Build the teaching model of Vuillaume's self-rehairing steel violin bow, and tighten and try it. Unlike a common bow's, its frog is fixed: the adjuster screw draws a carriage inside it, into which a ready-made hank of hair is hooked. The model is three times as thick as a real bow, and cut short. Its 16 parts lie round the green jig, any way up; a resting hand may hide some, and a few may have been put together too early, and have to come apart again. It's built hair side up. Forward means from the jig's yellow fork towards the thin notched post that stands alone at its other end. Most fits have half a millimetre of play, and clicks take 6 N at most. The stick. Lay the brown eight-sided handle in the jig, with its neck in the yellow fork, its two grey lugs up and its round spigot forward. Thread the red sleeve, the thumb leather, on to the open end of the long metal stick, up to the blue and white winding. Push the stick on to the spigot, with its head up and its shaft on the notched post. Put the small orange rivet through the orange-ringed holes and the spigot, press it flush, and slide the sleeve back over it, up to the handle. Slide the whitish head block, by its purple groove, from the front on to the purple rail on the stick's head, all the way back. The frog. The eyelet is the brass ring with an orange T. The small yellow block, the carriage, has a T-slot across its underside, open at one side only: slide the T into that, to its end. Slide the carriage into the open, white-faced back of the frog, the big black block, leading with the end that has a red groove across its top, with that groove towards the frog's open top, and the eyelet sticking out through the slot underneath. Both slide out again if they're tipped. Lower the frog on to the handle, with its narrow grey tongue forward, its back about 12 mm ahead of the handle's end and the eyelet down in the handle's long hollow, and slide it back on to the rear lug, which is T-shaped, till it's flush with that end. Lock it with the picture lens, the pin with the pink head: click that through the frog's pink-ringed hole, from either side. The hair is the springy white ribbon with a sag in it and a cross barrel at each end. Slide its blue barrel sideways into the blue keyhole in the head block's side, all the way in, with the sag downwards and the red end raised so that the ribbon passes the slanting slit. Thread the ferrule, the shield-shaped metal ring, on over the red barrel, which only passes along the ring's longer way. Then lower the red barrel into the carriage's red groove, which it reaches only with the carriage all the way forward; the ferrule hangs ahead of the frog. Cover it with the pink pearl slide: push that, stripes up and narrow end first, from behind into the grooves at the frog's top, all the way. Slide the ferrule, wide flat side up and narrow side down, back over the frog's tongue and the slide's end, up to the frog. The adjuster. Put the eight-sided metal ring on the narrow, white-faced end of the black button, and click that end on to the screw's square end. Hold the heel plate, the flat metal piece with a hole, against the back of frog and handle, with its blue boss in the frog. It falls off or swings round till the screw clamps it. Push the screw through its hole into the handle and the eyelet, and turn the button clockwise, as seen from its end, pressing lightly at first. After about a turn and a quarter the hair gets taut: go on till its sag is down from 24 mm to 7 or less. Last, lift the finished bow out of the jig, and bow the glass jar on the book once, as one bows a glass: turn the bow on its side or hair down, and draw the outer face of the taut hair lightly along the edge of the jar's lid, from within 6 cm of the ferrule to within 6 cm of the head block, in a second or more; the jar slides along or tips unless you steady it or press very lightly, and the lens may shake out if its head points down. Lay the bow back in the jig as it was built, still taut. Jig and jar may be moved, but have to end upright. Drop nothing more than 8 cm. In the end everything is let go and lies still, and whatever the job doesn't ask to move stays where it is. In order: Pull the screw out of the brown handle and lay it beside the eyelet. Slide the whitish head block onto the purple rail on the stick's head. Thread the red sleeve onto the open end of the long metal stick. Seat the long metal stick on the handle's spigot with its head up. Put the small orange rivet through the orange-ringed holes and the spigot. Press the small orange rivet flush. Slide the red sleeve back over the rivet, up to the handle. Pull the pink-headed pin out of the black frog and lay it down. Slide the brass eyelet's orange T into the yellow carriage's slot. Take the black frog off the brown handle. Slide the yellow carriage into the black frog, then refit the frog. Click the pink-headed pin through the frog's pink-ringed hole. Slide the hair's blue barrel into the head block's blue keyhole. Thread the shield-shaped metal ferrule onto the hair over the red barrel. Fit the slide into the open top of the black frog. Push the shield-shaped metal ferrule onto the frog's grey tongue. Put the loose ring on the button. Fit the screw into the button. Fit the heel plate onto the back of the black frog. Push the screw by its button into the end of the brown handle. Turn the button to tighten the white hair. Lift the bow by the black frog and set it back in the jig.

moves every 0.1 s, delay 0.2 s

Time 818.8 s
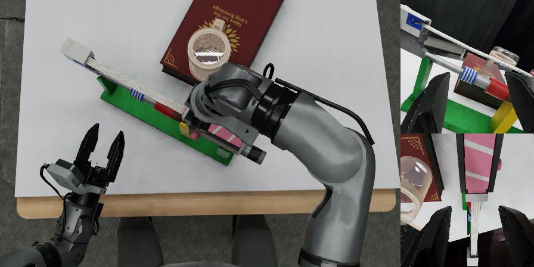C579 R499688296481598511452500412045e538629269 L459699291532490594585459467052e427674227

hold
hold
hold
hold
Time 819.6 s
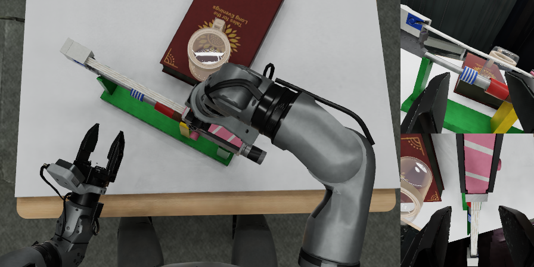C579 R499688296481598511452500412045e538629269 L459699291532490594585459467052e427674227

hold
hold
hold
hold
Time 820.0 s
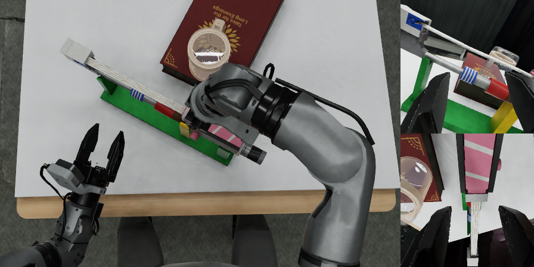C579 R499688296481598511452500412045e538629269 L459699291532490594585459467052e427674227

done
